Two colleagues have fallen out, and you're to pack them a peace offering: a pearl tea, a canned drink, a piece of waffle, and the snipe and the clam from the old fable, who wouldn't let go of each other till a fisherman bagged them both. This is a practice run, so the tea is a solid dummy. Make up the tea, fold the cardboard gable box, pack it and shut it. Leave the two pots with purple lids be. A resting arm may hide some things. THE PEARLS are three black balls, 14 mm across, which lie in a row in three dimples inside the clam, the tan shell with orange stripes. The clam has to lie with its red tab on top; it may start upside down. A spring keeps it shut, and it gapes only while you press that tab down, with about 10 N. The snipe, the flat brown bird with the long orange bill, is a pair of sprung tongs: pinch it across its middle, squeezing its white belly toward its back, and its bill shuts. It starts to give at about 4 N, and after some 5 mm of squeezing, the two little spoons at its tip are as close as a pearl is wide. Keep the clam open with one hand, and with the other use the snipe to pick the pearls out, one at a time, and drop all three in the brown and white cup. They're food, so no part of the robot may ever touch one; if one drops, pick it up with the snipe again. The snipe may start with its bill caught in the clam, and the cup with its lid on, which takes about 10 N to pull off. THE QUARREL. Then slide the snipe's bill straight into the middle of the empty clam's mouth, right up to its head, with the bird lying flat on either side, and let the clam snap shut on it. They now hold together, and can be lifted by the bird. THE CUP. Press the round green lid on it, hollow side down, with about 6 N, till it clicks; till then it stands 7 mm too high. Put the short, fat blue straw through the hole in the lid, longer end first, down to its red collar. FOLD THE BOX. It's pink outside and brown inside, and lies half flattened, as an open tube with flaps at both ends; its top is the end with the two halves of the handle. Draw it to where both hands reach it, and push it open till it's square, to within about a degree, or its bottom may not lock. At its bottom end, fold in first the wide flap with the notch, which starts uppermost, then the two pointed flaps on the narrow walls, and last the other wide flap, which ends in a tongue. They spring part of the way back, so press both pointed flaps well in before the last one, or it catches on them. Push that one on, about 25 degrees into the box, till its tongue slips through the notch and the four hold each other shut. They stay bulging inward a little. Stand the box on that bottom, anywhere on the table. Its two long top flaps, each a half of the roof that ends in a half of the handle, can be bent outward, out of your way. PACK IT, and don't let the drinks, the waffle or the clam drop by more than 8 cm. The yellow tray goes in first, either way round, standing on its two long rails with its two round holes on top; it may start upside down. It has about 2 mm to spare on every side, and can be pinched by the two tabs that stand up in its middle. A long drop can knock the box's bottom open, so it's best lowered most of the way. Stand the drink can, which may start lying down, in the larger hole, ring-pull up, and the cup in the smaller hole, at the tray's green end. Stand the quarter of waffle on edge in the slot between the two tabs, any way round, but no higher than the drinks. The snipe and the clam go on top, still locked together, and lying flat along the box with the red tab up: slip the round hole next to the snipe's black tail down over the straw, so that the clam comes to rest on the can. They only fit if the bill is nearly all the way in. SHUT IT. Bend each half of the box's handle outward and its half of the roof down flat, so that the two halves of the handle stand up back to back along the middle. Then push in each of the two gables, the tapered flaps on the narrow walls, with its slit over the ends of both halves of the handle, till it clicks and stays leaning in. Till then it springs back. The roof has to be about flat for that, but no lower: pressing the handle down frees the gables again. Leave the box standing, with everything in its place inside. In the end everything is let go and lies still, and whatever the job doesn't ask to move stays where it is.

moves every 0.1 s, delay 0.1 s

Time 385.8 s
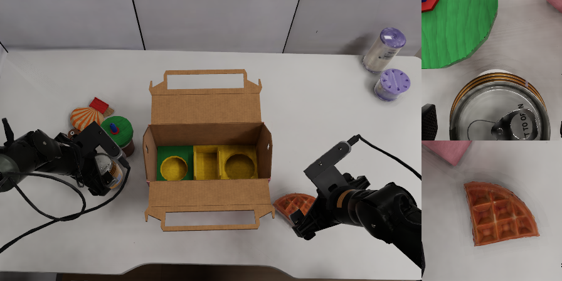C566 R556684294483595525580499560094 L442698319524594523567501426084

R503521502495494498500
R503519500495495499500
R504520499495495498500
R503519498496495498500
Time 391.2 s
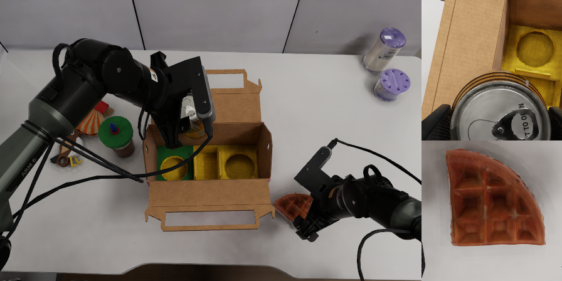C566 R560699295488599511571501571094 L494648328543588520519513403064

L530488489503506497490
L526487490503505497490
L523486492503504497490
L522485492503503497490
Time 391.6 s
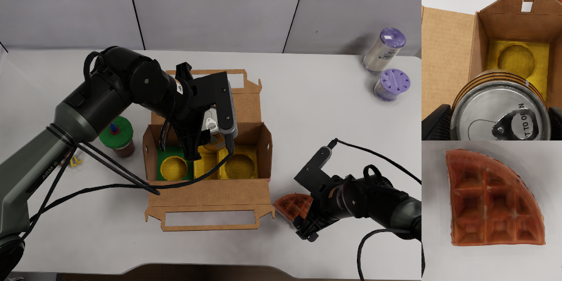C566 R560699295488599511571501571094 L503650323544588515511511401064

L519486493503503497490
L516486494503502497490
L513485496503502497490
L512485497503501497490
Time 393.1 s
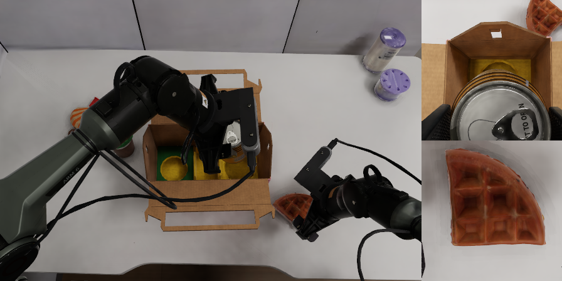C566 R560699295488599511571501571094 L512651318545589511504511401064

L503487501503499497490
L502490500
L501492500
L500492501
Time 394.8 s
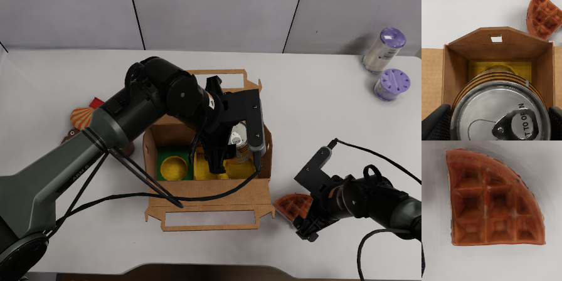C566 R560699295488599511571501571094 L514655318543590509503509400064

L510536506495499506490
L507525504497499504490
L507519504498499503490
L507516504498499503490
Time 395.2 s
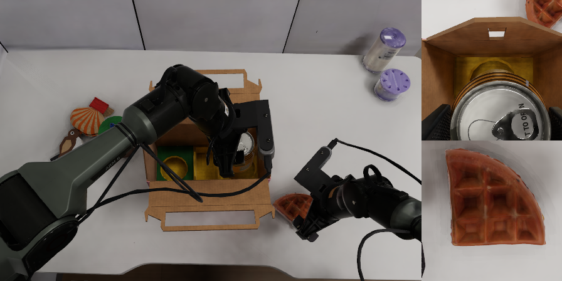C566 R560699295488599511571501571094 L517667319536593504503503400064

L507515504498499503490
L505515503498499503490
L502513501
L501510501
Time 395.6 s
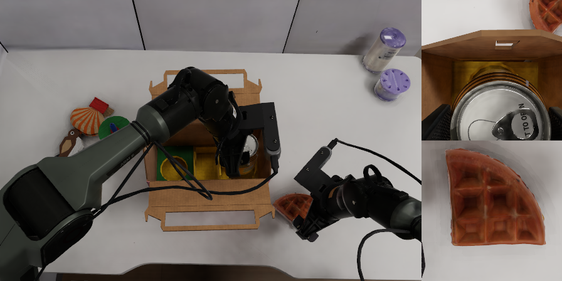C566 R560699295488599511571501571094 L519672320534594502503501400064

L501509501
L502510501
L502511500
L500511499
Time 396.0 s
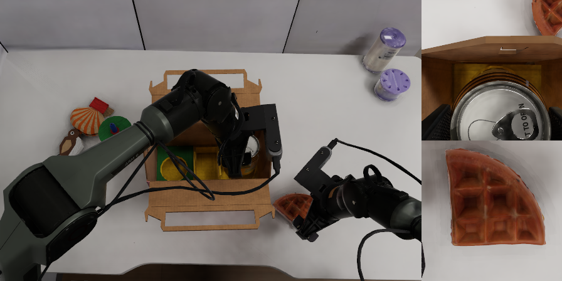C566 R560699295488599511571501571094 L520674321534594502503501400064

L499509498
L498507498
L498505498
L498505498
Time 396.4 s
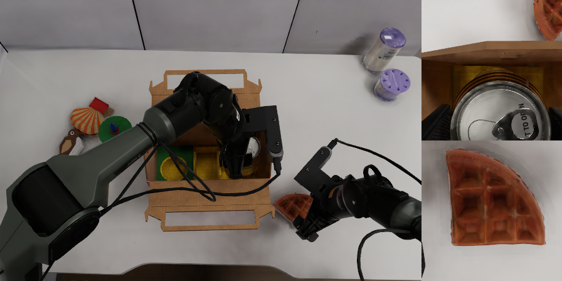C566 R560699295488599511571501571094 L520675321534594502503501400064

L497505498
L498504498
L498503499
L498503499
L498503499
L498503499
L498503499
L498502499
L499502499
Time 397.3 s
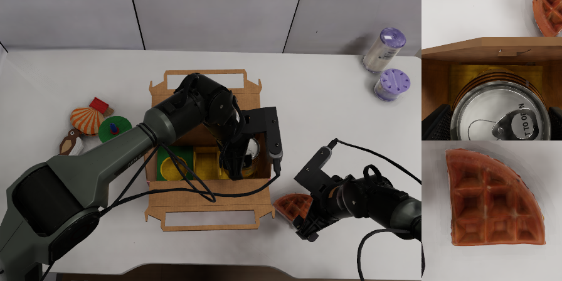C566 R560699295488599511571501571094 L520676320534594502503501400064

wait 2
L499505500
L498508500
L498511500
L498509500
L499508501
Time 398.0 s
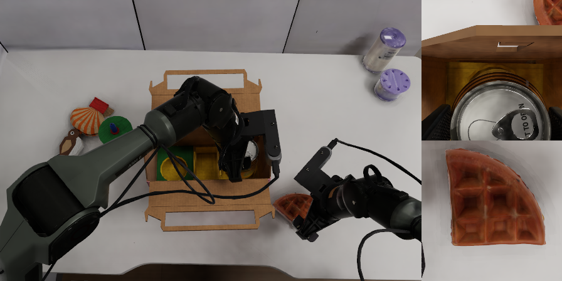C566 R560699295488599511571501571094 L520678320533594502504501400064

L500508501
L500509501
L500508501
L500505500
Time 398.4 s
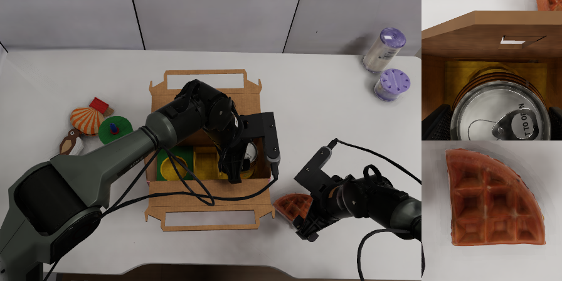C566 R560699295488599511571501571094 L520681320533594502504501400064

L500502500
hold
hold
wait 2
R498515503500501500500 L499500500500501500514
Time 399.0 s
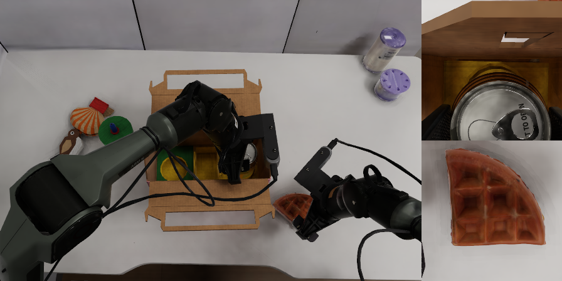C566 R560699295488599511571501571094 L520681320533594502504501400064

R497530505 L499500500500500500507
R496533507501502501500
R495528508 L497486499
R495523509503501501500 L494471498
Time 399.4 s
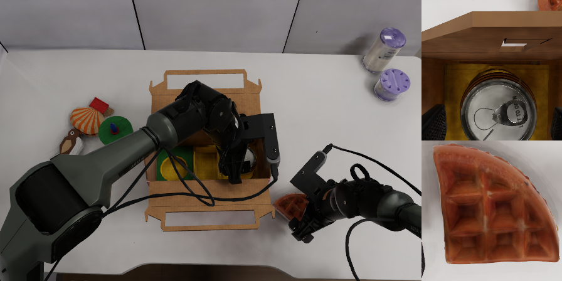C566 R559707295488599509572502570094 L520681320534594503504502400071

R496517507 L494469498
R497509505 L489467496500500500500
R498503504 L485470496501500499500
R499501503 L484472496502500498500
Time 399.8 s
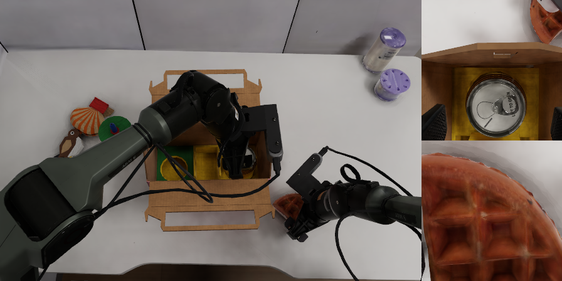C566 R559712296488599510573502569094 L520672320536593503503502400071

R499501502 L486483497
R499500503 L487489495500500500500
R499500502 L488493494500500501500
R499500502 L488492494500500501500
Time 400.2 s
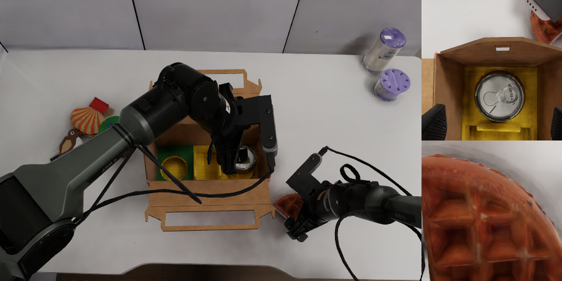C566 R558713296488599510573502569094 L518662320540591508503507400071

R499500502 L489492496500500500500
R499500502 L490494497
R499500502 L490496497499500501500
R499500502 L491497496499500501500
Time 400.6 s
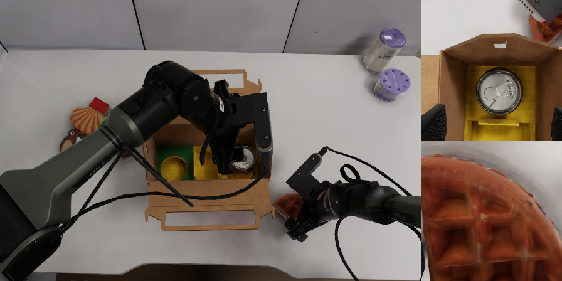C566 R558713296488599510573502569094 L516658319543590510504509400071

R499500502 L491497496499500501500
R499500502 L491498496
R499500502 L492501497
L493503497
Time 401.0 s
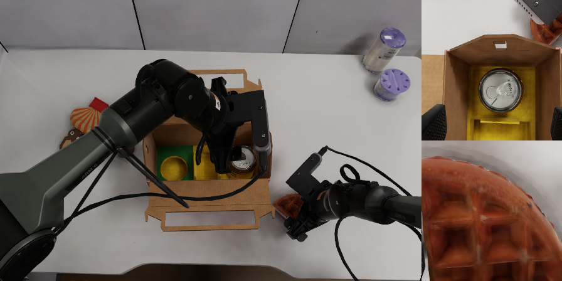C566 R558713297488599511573501569094 L516655319544589511504510401071

L493505497
L494505497
L494505497
L494505497
L494505497
L494505497
L494505497
L495504497
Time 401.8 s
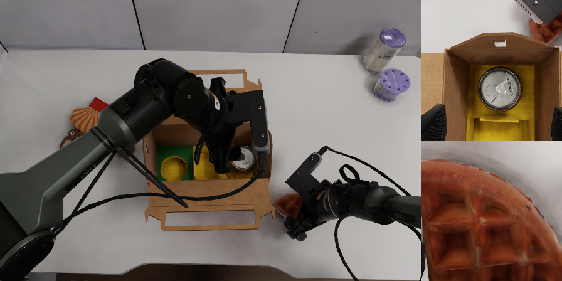C566 R558713297488599511572501569094 L515656319543589510504510401071

L496503498
L498502499
hold
hold
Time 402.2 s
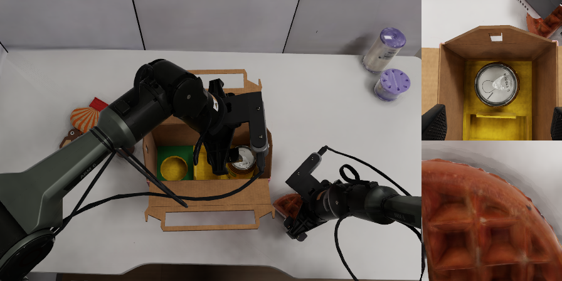C566 R558713297488599511572501569094 L514656318542590509504508400071

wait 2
R500500500500500500472 L487502509496497495500
R500500500500500500472 L476504519491494491500
R500500500500500500484 L479503518492494491500
R501485501500500500491 L480499521493492491500
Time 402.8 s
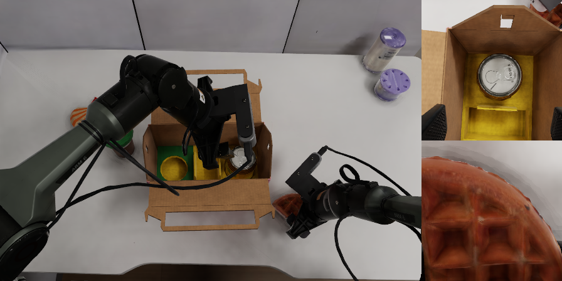C566 R558713297488599511572501569076 L509657322546589506508502400071

R501470501500499501491 L479497522494490491500
R501469501500500501491 L483496518495491492500
R501464503500498504490 L483495518497489495500
R502459506501497506490 L486493517499488498500
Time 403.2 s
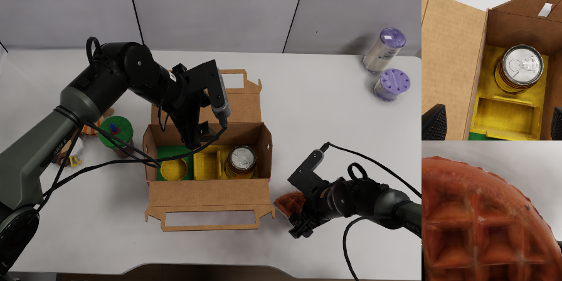C566 R558706296487599511571502570076 L502657329553585506519494402071

R501453508502495509490 L486491519500486500500
R500464505502497507490 L490493515501488500500
R498464501503495508490 L488491519502487501500
R496460500504493509490 L487488522503486500500
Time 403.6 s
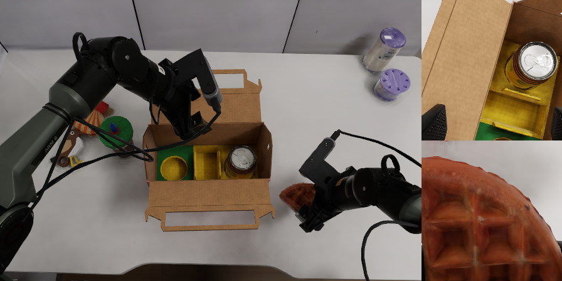C566 R559695298479597512568506573076 L498656332552585510530492405071

R494452501506491511490 L484486524504484500500
R491450499508489512490 L481483527505481500495
R489450497509488513490 L479481528505480500495
R489458497509489511490 L482482525505482500500
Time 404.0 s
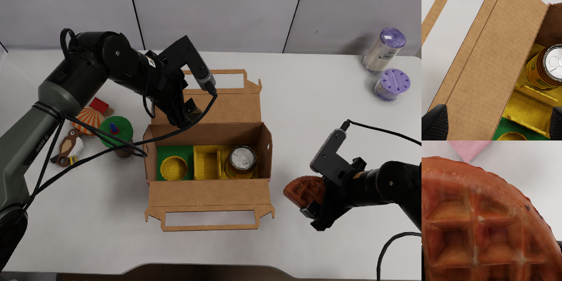C566 R558682299468593516560507580076 L493653338548586519546494411068

R487458497509488511490 L481481526505482499500
R484456498511487511490 L479480527505480499500
R486462499509489510490 L482482524505483498500
R483462500510488510490 L480479524506482497500
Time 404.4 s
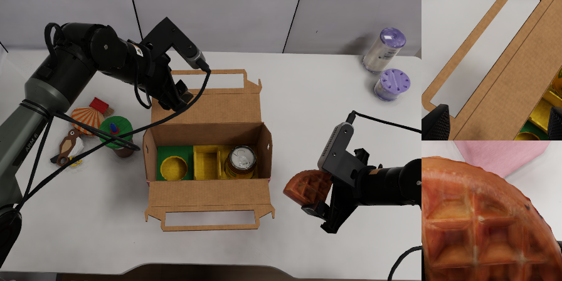C566 R554670298455587520548504588076 L486649344542586529562497421067

R479460502511487511490 L478476524506480497500
R483467502509490509490 L483479520506484497500
R479466503510489510490 L494477508503485494500
R475465505511487512490 L505475497500486490500
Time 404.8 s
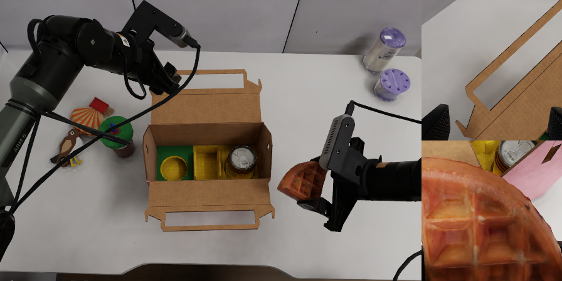C566 R549662299445580522536500593076 L480645349537584539575497434067

R478470504509489510490 L506479496499488491500
R474472507509488510490 L515481486497491489500
R470475509508488510490 L522482477495492488500
R471477509508488510490 L523484475494494488500
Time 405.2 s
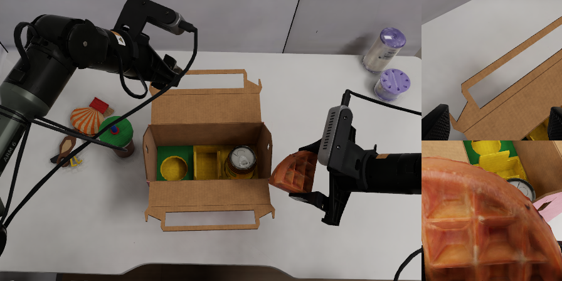C566 R542654302435572523526493596076 L482639346540582542582488444067

R467478512507489511490 L523485473493494488500
R463478514507489511490 L522487472492494488500
R460478516508489512490 L522488469491494488500
R458479517508490512490 L521488468490494488500
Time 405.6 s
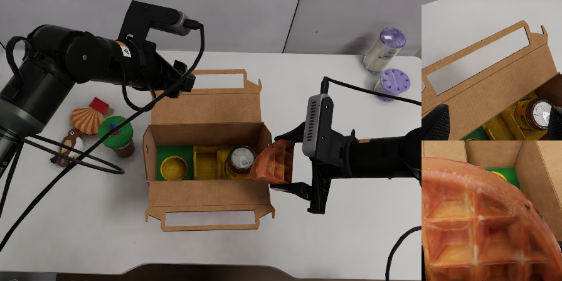C566 R531650306425564517513488598076 L488634337547579539584475451067

R457480516508491512490 L520487468489495488500
R456481516508491512490 L520487468489495488500
R469484511506494509490 L515491476492496492500
R483488507504497506490 L515491473491496491500
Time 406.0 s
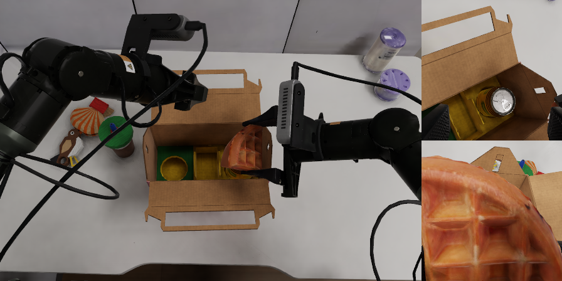C566 R518646311417554513504482598076 L494630328554577533582460460067

R493490504502499503490 L516489468489495490500
R496491502 L515489468488496490500
R497492502 L515489467488496490500
R498492501 L513490469489496491500
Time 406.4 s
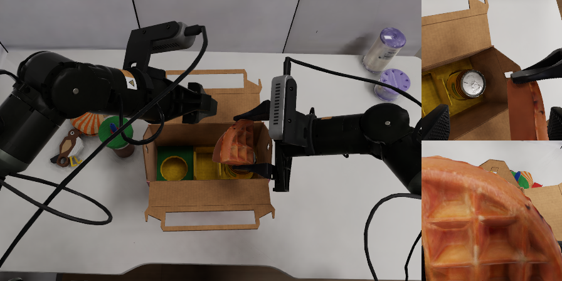C566 R515645312416552513503480598076 L497627319559576529580450468067

R498493501 L512492471490497492500
R498493501 L510492476491497493500
R498493501 L508495484494498495500
R498493501 L506501489494499497494
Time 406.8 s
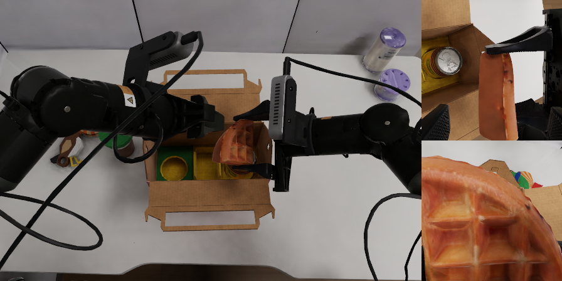C566 R515645312416552513503480598076 L500624310564573523577440478067

R498493501 L505506491494500499494
R499493501 L505508492495501500500
R499495500 L505508492495501500500
R499497499 L505508493495501500500
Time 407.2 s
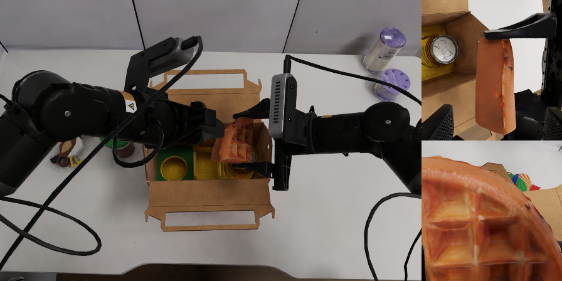C566 R515644313415551514503479598076 L501625307565574519576438481061

R500498499 L505508493495501499500
R500498499 L505509493495501499500
R500498499 L505507495497501500500
R500498499 L504503498
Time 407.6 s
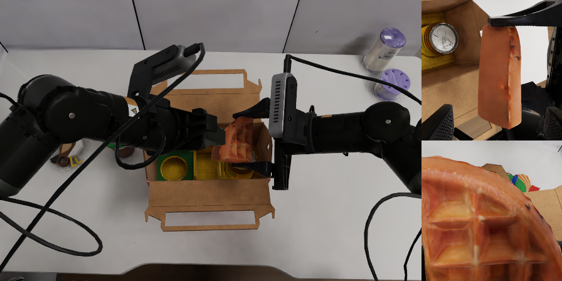C566 R515644313415551514503479598076 L501628305565575515576437484061

R500498499 L503501499
R500498499 L503501500
L503501500
L503501500
L503501500
L503501500
L503501500
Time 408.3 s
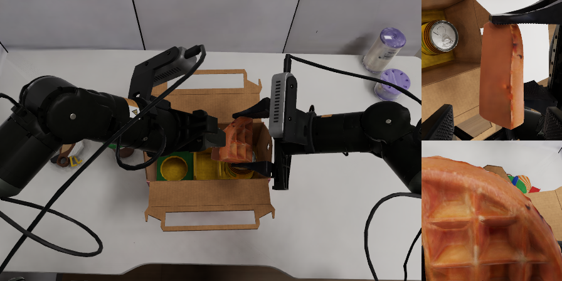C566 R515644313415551513503479598076 L501628305565575515576437484061

L503501500
L502501501
L501501501
L501501502
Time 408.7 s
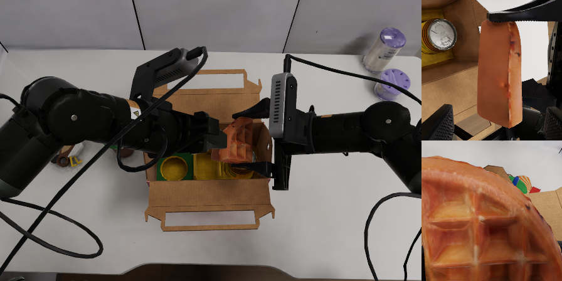C566 R515644312415551513503479598076 L502628304565575514576437483061

L501501502
L501501502
L501501502
L501501502
L501501502
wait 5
L507507502
L513513504
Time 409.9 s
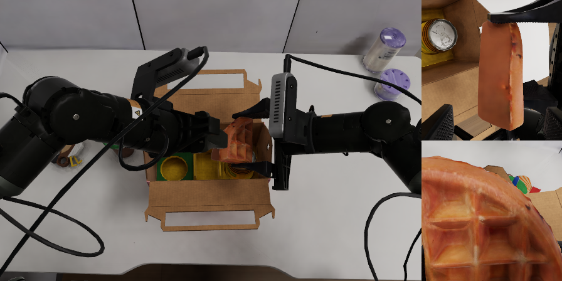C566 R515644312415551513503479598076 L502628305565575514576437484061

L516517504500499499500
L514518504
L511516503
L507510501
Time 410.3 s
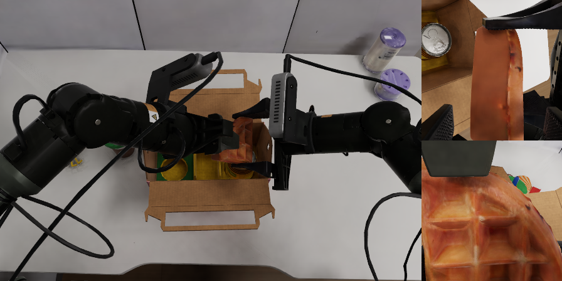C566 R515644312415551513503479598076 L507633306566574515575436484061

L505509501
L504508500
L505509501
L505510500
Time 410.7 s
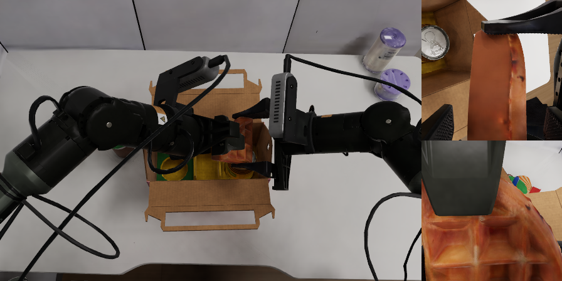C566 R515644312415551513503479598076 L509635307566574515575436484061

L505510501
L504509500
L503506500
L501504499
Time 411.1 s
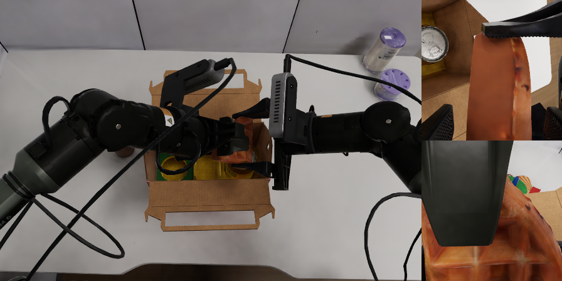C566 R515644312415551513503479598076 L511637307566574515575436484061

L500503499499500501460
L499503499499500501460
L499502499499500501467
L500502498499501500485
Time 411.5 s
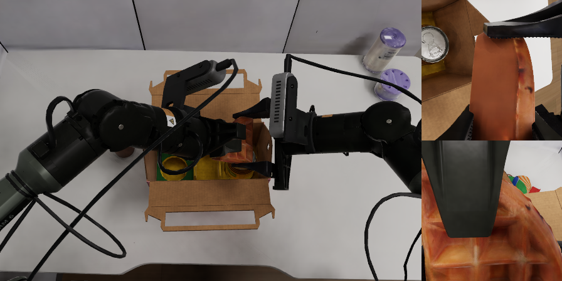C566 R515644313415551513503479598076 L511638307565574515576436485029

L500501498499501500487
L500501498499501500487
L499501498499500500487
L499502498
L500502498
L500501498
L500501498
L499501498
L499502498
L500502498
L500502498
L499502498
L499501498
L500502498
L500502498
L499502498
R500500500500500500522 L499502498
R500500500500500500522 L499502498
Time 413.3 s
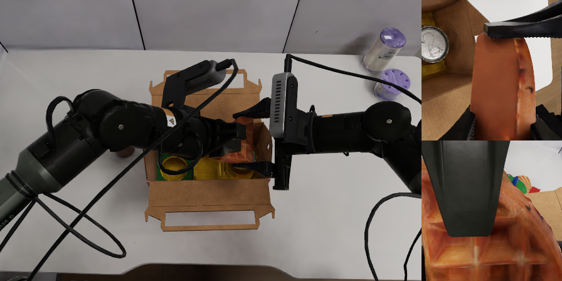C566 R515644313415551513503479598079 L511638307565574515576436485028

R513494498499501500514 L500501498
R527488496 L499501498
R537483494498501499500 L499501499
R537496492494505494500 L494512500498499508490
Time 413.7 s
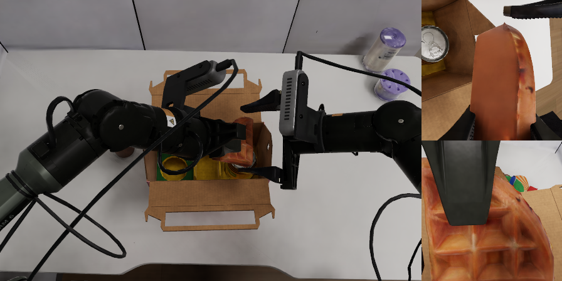C566 R519641312414550514505480598096 L511638307565574515576436485028

R533511492488509490500 L488523502497497516490
R527524494485513488500 L482529505497494522490
R524531495484515488500 L478528508499493524490
R523534496484517488500 L475523512501491524490
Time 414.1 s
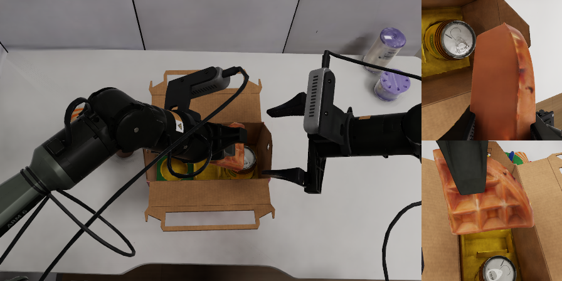C566 R529642310420558516513490599096 L508645308552584515585449489028

R524534498485519487500 L473520515503489524490
R525532500487520487500 L478524514501491522490
R526531500488521488500 L484528512498493519490
R526530500490521489500 L492533508495497515490
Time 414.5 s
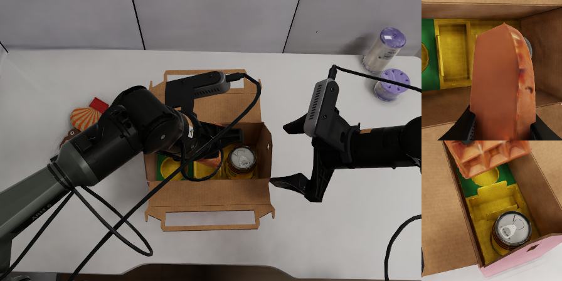C566 R536651308432570520532505594096 L502653312529594520596471498028

R527529500491521489500 L497535505493499512490
R528527501492522489500 L499535504493500511490
R529526501493523489500 L500534503492500510490
R530524502495524490500 L499534503493500509490
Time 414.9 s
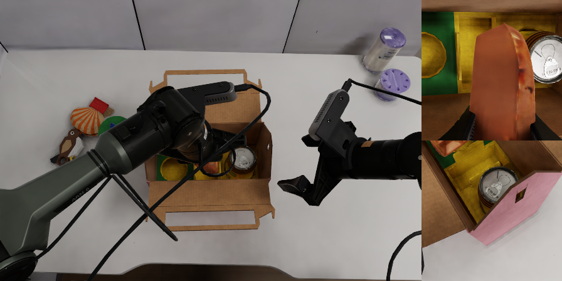C566 R542658307443578525551510585096 L501664314517598514598483501028

R530523503496524491500 L499534503494500508490
R531521504498524492500 L499534503494500508490
R531519504499524492500 L500534505494500509490
R522512503500516494500 L500522505496500506490
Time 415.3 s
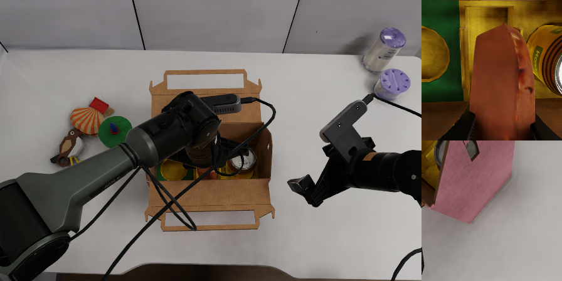C566 R552665307460585533575510565096 L502678314507600504600493502028

R522510504502516495500 L498518504497500505490
R522510504503517496500 L498515503497500505490
R519509504503514496500 L498511503498500504490
R519507505504514497500 L497509503499500503490
